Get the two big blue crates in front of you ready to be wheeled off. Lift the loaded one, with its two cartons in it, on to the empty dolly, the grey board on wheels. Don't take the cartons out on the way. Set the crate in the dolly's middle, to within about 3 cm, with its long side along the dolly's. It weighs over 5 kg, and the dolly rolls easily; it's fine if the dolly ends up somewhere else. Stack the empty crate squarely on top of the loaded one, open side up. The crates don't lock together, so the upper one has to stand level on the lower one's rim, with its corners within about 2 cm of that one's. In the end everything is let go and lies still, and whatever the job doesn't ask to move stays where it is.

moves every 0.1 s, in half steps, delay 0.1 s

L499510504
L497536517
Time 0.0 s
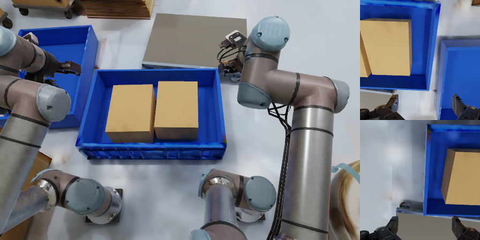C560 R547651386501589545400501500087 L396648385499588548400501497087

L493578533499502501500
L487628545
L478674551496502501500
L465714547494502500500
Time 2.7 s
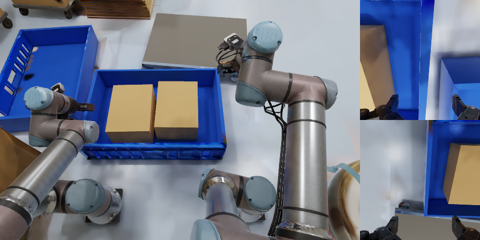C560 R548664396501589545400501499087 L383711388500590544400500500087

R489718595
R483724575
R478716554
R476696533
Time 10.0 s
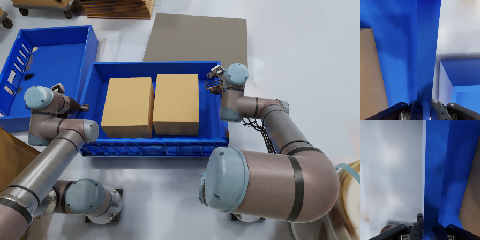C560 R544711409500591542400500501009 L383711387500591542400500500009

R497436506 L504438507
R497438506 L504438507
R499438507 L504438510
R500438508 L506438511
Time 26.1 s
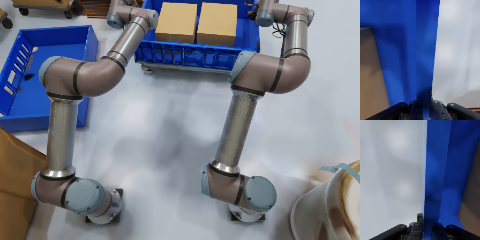C560 R601700523506589544401500514009 L438700523506590544401500514009

R504500499 L490500502
R504498499 L490498502
R504496496497500500491 L492494500497500500491
R506496494 L492494500
R507496490 L494494500
R508496486499502499491 L494494500500502500491
R510496481 L497494500
R514496472500506500491 L501494499501504501491
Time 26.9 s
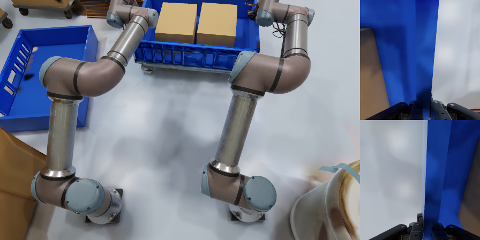C560 R601700522506590544401500514009 L438700523507590543401500515009

R516496463500508500491 L504494499501506501491
R519496457500508500491 L507494496500506500491
R522496452500510500491 L510494496500508500491
R523496450500508500491 L513494496500508500491
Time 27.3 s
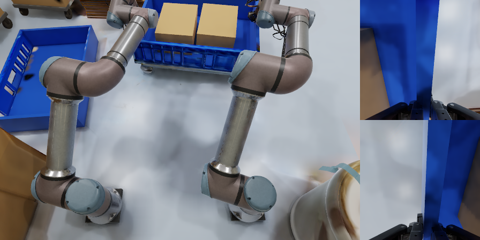C560 R601700518507590543401499516009 L439700523507590543402500517009

R525496449500510500491 L513494496500508500491
R523496447500508500491 L513494496500508500491
R523496450500508500491 L511494494500508500491
R522496449499508499491 L511494494500508500491
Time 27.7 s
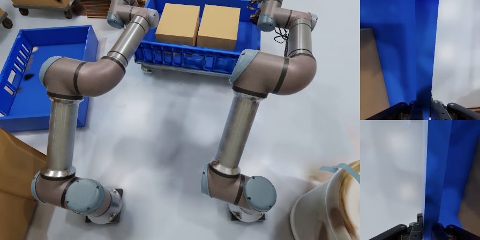C560 R603700512508590543402499519009 L441700522509590542402500521009

R520496450499510499491 L511494494500506500491
R522496449499510499491 L511494494501506501491
R522496449500510500491 L514494494501506501491
R522496449501510499491 L514494494501508501491
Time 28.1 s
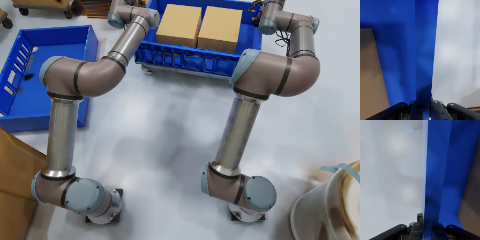C560 R604700507509590543403499522009 L443700521510590542403500523009

R522496449501508499491 L514494494500508500491
R522496449501508499491 L514494494500508500491
R520496450500508500491 L513494496500508500491
R520496450500508500491 L514494494500508500491
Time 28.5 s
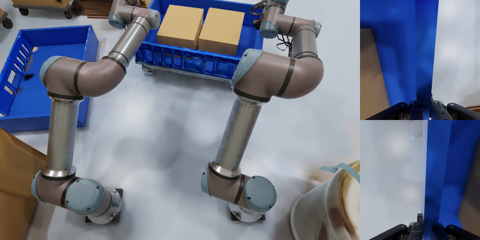C560 R606700501511590543403499525009 L445700521511590542404500527009

R520496450499510499491 L514494494501508499491
R520496447499510499491 L514494494501508499491
R520496447499510499491 L514494494501508499491
R520496447500510500491 L514494494500506500491
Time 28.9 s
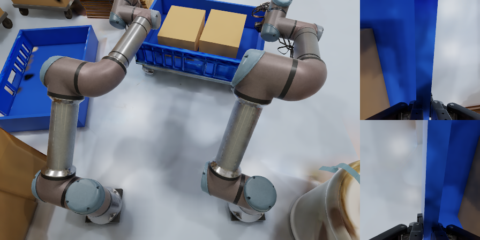C560 R607700495512590542404499529009 L447700520513590541405500530009

R520496447500510500491 L515494496501506501491
R520496447500510500491 L515494496501506501491
R519496449501508499491 L514494494501506501491
R519496449501508499491 L514494494500508500491
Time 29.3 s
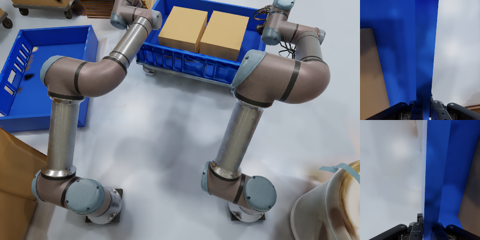C560 R609700489513590542405499532009 L449700519514590541405500533009

R519496449501508499491 L514494494500508500491
R519496449499508499491 L515494496500508500491
R519496449499510499491 L515494496500508500491
R518496447499510499491 L515496496500508500491
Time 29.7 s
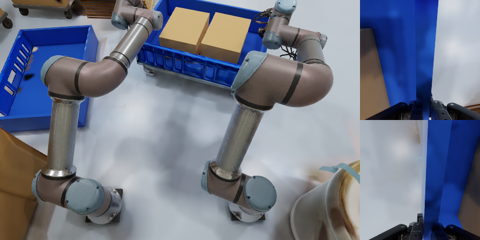C560 R610700484514590541406499534009 L451700519516590540407500536009

R518496447500510500491 L517494494500508500491
R518496447500510500491 L517494494500508500491
R519496449500508500491 L515494496501508501491
R519496449500508500491 L517494494501508501491
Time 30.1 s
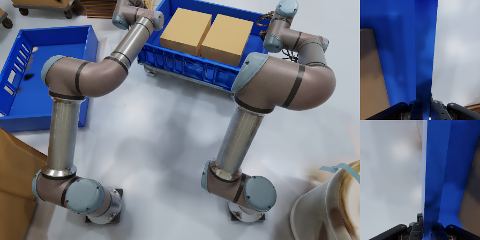C560 R611700478516590541407499538009 L454700518517590540408500539009

R516496449501508499491 L517494494501508501491
R518496447500510497491 L517494494501506499491
R518496447500510497491 L517494494501506499491
R516496446499510499491 L517494494501506499491
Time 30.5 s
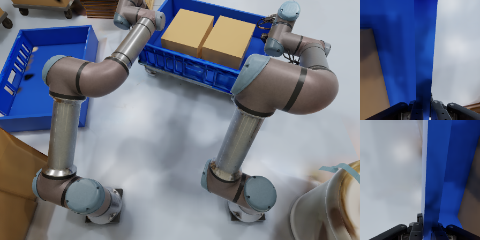C560 R612700472517590540409499540009 L456700517518590539409500542009

R516496446500510500491 L517494494500508500491
R516496446500510500491 L517496494500508500491
R500500500500500500491 L500500500500500500491
hold
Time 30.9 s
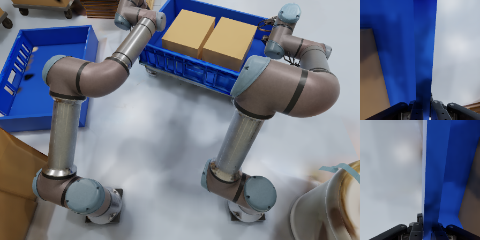C560 R613700468518590540410500543009 L458700517519590539410500544009

R499500510
R499500510 L496500501
R499500507 L496500501
hold
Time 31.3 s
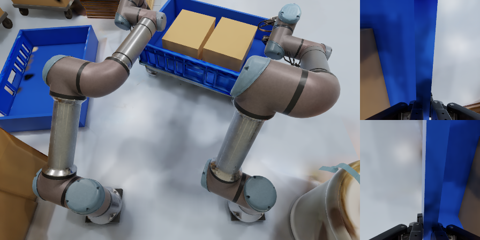C560 R613700469518590540409500542009 L458700517519590539410500543009

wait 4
R499498496 L501496499
R500494494 L501494499501500501491
R500494489 L504492499
R501492484500502500491 L506492497
R505492474501504499491 L513492496501502501491
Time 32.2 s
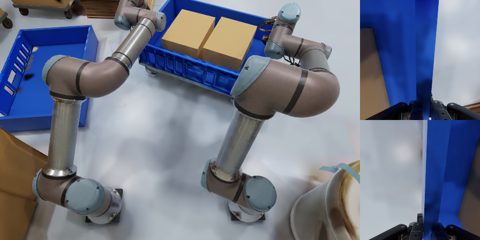C560 R612700469518590540409500542009 L457700517518590539410500543009

R508494466501506499491 L518492495501506499491
R511494469501506499491 L520492494
R512494464501508499491 L523492494501508499491
R514494460501508499491 L525492494501508499491
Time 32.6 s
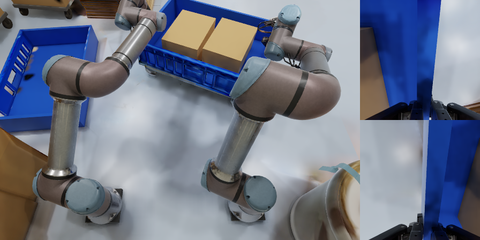C560 R612700466518590539410500543009 L458700516519590539410500544009

R512494467501508499491 L523492494500506500491
R514494463501508499491 L525492494500506500491
R514494460501508499491 L525492494500508500491
R511494466501506499491 L523492494500506500491
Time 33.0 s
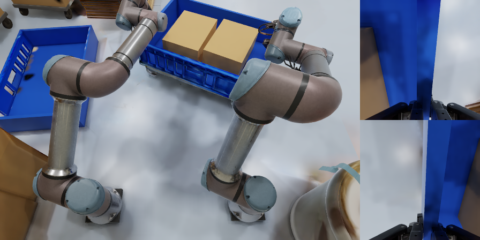C560 R613700462519590539411500545009 L460700516520590539411500546009

R512494462501508499491 L524492495501508499491
R512494459501508499491 L527492495501508499491
R511494466501506499491 L523492497501506499491
R511494463501508499491 L525492497503508500491
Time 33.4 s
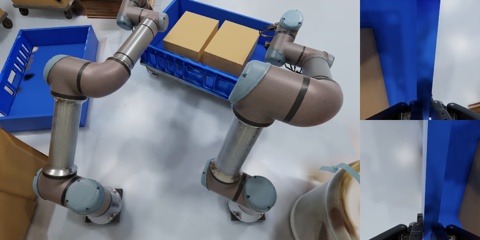C560 R614700457520590539412500547009 L462700515521590538412500548009

R512494462501508499491 L527492495503508500491
R511494466500506500491 L524492495503506500491
R511494463500508500491 L525492494501508499491
R512494459500508500491 L527492493501508499491
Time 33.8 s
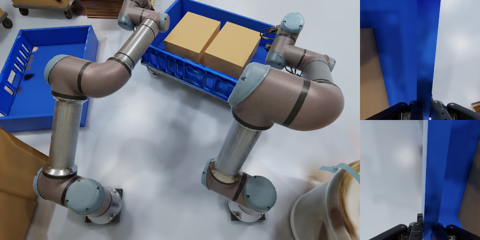C560 R614700454521590538413500549009 L464700515521590538413500550009

R511494466501506499491 L523492494501506499491
R511494463501508499491 L525492494501508499491
R511494460501508499491 L527492493501508499491
R509494467501506499491 L523492494501506499491
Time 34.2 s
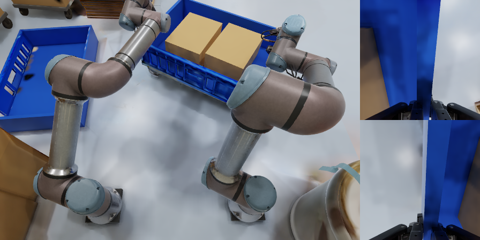C560 R615700449522590537414500551009 L466700514522590537415500552009

R511494463501508499491 L525492494500508500491
R511494460501508499491 L527492493500508500491
R509494467501506499491 L523492494500506500491
R511494463501508499491 L525492494501508499491
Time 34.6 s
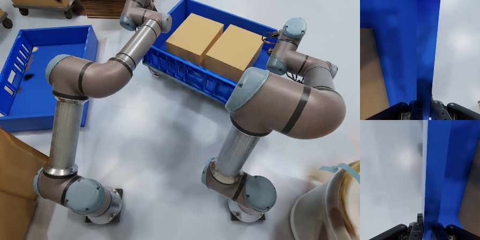C560 R615700445523590537416500553009 L468700513523590536416500554009

R511494460501508499491 L528492494501508499491
R509494467501506499491 L524492495501506499491
R511494463501508499491 L527492495501506499491
R511494460501508499491 L528492494503508500491
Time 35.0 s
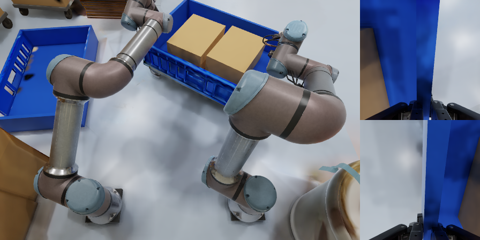C560 R616700441524590536417500555009 L470700512524590536417500556009

R509494467501506499491 L524492495503506500491
R511494463501508499491 L527492495503508500491
R511494460501508499491 L528492494501508499491
R509494467501506499491 L524492495501506499491
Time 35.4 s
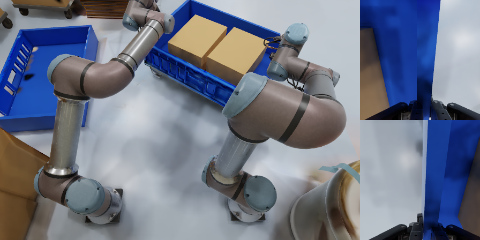C560 R616700437524590536418499557009 L472700512525590536418500558009

R511494463501508499491 L527492493501508499491
R511494460501508499491 L528492494501508499491
R509494467501506499491 L524492495501506499491
R509494464500508497491 L527492493500508500491
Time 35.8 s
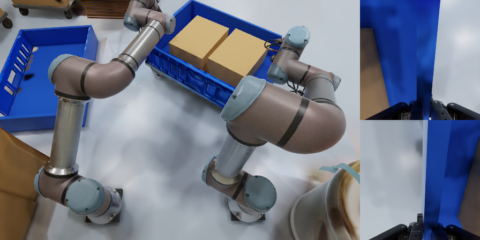C560 R617700433525590535419499559009 L475700511526590535420500560009

R509494462500508497491 L528492494500508500491
R509494467500506497491 L524492495500506500491
R509494464501508499491 L528492494501506499491
R509494459501508499491 L530492492501508499491
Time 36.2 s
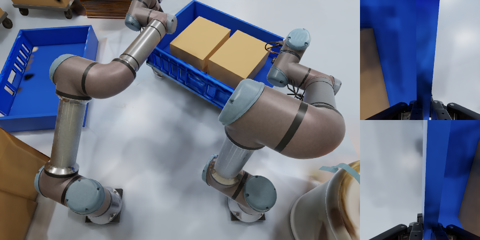C560 R617700429526590534421500561009 L477700510526590534421500562009

R509494467501506499491 L524492495501506499491
R508494463501508499491 L528492494501508499491
R508494460501508499491 L528492494503508500491
R509494456501508499491 L532492492503508500491
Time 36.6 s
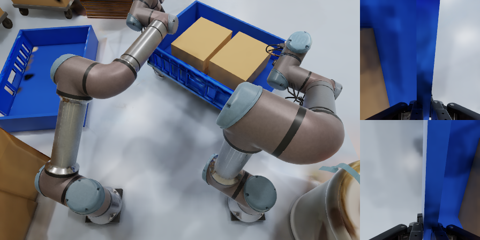C560 R618700425527590534422500563009 L479700509527590533423500563009

R509496453501510499491 L535492492503510500491
R509496456501508499491 L532492492501508499491
R509496462501508499491 L530492492501508499491
R508494472501506499539 L523492494501506499539
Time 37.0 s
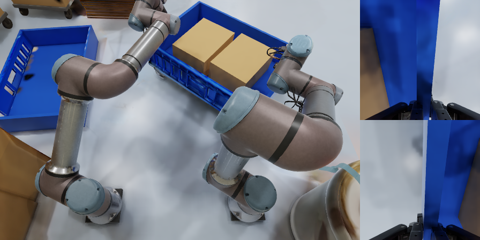C560 R618700420528590533424500565009 L482700509528590533425500566009

R507494482501504499539 L517492497501504499539
R505494489501504499539 L513492498501502499539
R504494493501502499539 L508490500501502499539
R504490496500502500527 L507486498501502499525
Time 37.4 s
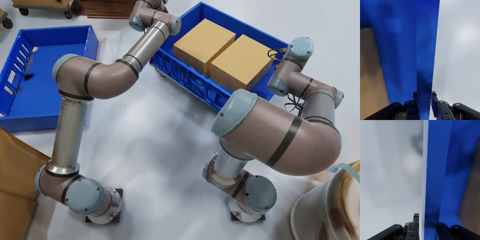C560 R618700418529590533425500566037 L483700508529590533425500566039

R504484496500502500511 L504482496500502500509
R503474497 L501472493
R504462499 L498462490
R503456500 L496456487
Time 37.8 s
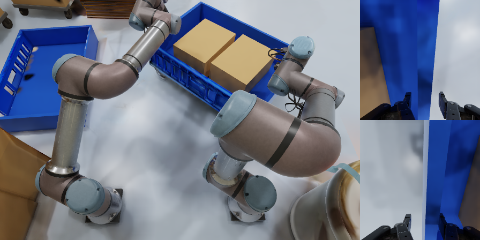C560 R619698418529590533425500566048 L483698508529590532426500567048

R503450500 L493452487
R503448500 L493450487
R503452500 L491454489
R503454500 L491454489
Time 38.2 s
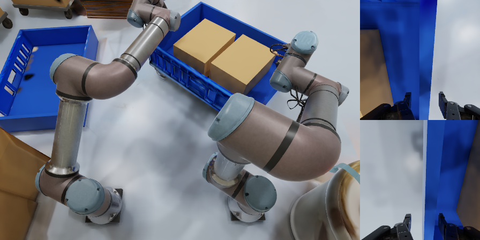C560 R619693418529590533425500566048 L483693506529590532426500567048

R503456500 L490454487
R501456499 L490452487
R501456499 L488450486
R501454499 L488450486
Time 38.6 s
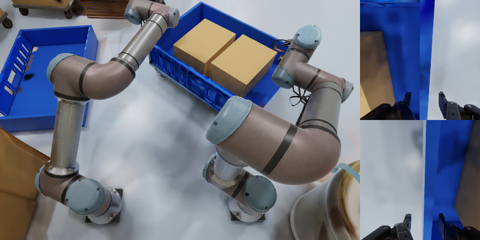C560 R619688418529590533425500566048 L481688505529590532426500567048

R503460500 L489454489
R503470500 L491466492
R503480500 L496476496
R503486500 L497484497
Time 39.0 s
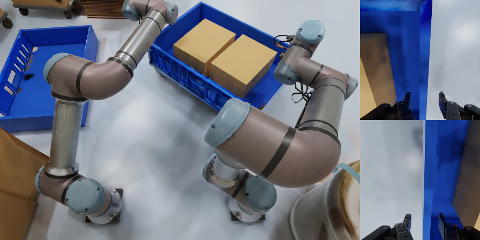C560 R619684418529590533425500566048 L480683504529590532426500567048

R501492499 L499490499
R501494499 L500492500
L500494500
L500496500
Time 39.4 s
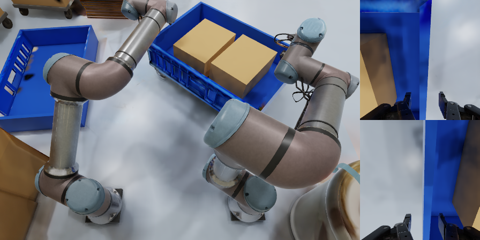C560 R619682418529590533425500567048 L480682504529590532426500567048

hold
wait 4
L483506500500496500500
L432516504500488500500
L359536505499474501500
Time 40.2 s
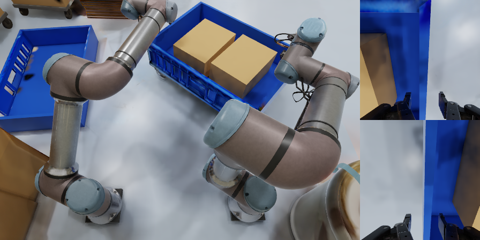C560 R619682418529590533426500567048 L479682504529590533425500567048

L271558498494460503500
L298550496496464501500
L238566477494454503500
L299552478496464501500
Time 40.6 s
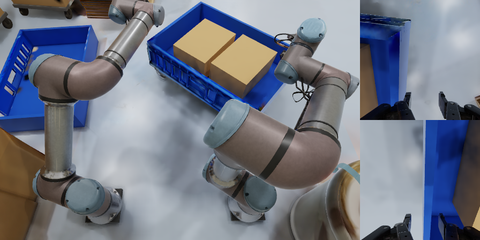C560 R619682417529590533426500567048 L456688504523591535417500555048

L238570452494452503500
L296554458496464501500
L236574425493452502500
L295558435494462503500
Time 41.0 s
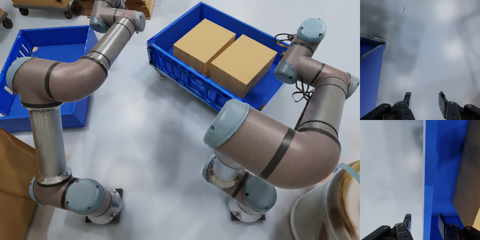C560 R619682417529590533426500567048 L428695499517592537408500540048

L241574399493450502500
L302558417496462501500
L262572381493452502500
L320556404496464501500
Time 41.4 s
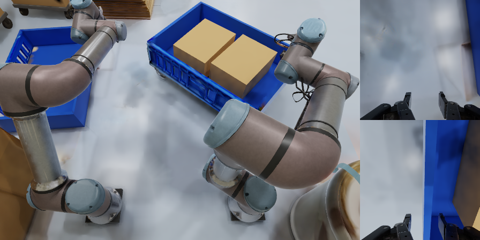C560 R619682417529590533426500567048 L400702489509593537403501523048

L293566372493456502500
L290570352493454502500
L333556377496462501500
L347554376496464501500
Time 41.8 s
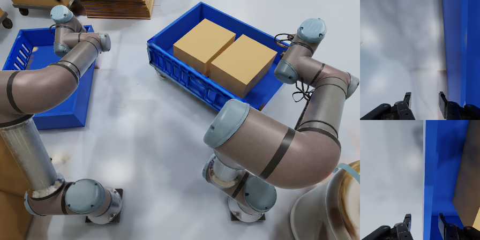C560 R619683417529590533425500567048 L375710474502594535400500505048

L385542400497472500500
L421530429497482500500
L453520454499488501500
L474512475500494500500
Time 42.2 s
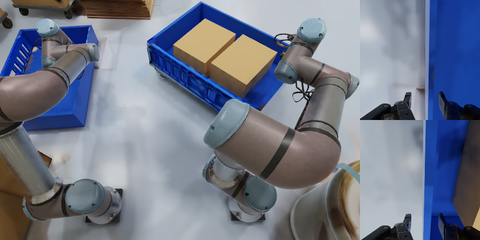C560 R619683417529590533425500567048 L363714463498594534400500495048

L487508487
L494504494
L497504497
hold
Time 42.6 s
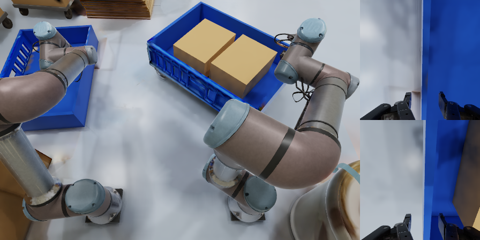C560 R619683417529590533425500567048 L361715461498594535400500494048

hold
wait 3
R492500500 L501512501
R483500500500498500500 L501524501
R475500500 L501536501
